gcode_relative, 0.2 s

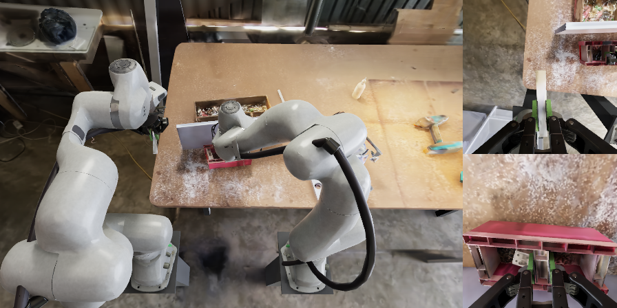R 419 5 73, -2 0 -100, -25 97 1, 23. L 345 276 345, 0 0 -100, 16 -99 0, 13. Camera -186 10 1229, 46 -1 -89, 1 -100 2

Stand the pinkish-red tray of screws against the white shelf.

T1 G91 G1 X0.4 Y0.4 Z0.3 A0.1 B0.0 C-0.1 S0.3
T2 G91 G1 X0.0 Y0.0 Z0.0 A0.0 B0.0 C0.0 S0.0
